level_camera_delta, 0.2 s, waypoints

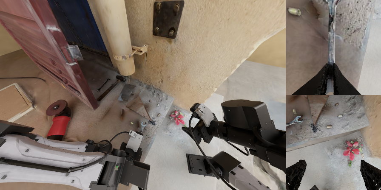R 207 397 116, -40 79 46, 76 0 65, 93. L -66 518 26, 16 91 39, 93 0 -38, 11. Camera 865, -4 81 58, 100 5 0

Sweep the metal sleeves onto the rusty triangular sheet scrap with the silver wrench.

R500500500500500500501 L490456505498489501489
